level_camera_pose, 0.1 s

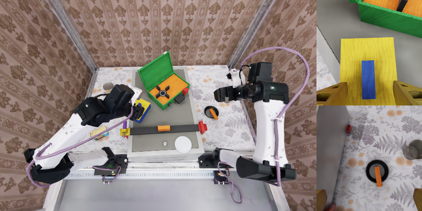R 316 543 377, -12 82 56, 98 0 21, 93. L -121 557 312, 32 79 52, 87 -2 -50, 47. Camera 845, -3 87 50, 100 3 0
R579636344488582556598500521093 L470639328532579552587498450047

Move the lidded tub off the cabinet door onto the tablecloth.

L468637327527584546587499451088
